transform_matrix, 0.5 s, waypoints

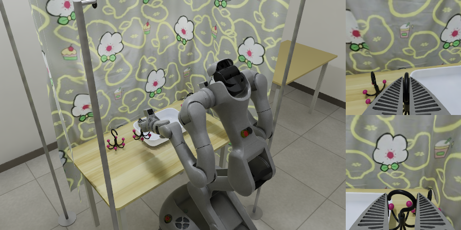R 464 -224 214, 90 1 -44, 1 -100 0, 64. L 429 212 220, 89 -15 -44, -17 -99 0, 10. Camera -831 1020 1286, 63 -53 -56, -64 -76 0
right matrix: 0.437 0.007 0.900 0.464 0.007 -1.000 0.005 -0.224 0.900 0.004 -0.437 0.214; gripper: 0.064
left matrix: 0.432 -0.169 0.886 0.429 -0.076 -0.986 -0.152 0.212 0.899 -0.001 -0.439 0.220; gripper: 0.010

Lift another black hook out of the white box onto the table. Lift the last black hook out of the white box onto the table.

right matrix: 0.435 -0.161 0.886 0.413 -0.073 -0.987 -0.143 -0.321 0.897 -0.003 -0.441 0.164; gripper: 0.023
left matrix: 0.435 0.149 0.888 0.412 0.067 -0.989 0.133 0.320 0.898 0.002 -0.440 0.170; gripper: 0.000
